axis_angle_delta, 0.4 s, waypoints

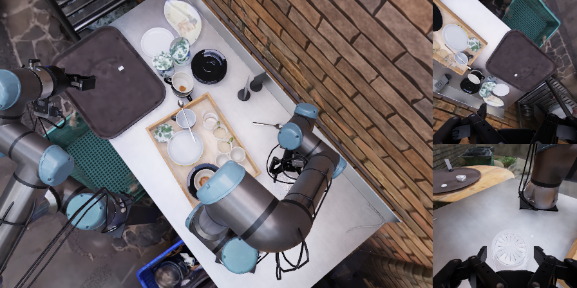R 286 -379 72, -71 -9 -70, -12 99 0, 88. L 373 330 439, 52 0 -85, -1 100 0, 88. Camera 94 -153 1291, 22 6 -97, 26 -96 0

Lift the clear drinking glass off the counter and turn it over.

right position: -0.1 0.0 -0.1; rotation: 0.37 -0.93 0.09 0.2; gripper: 2.7
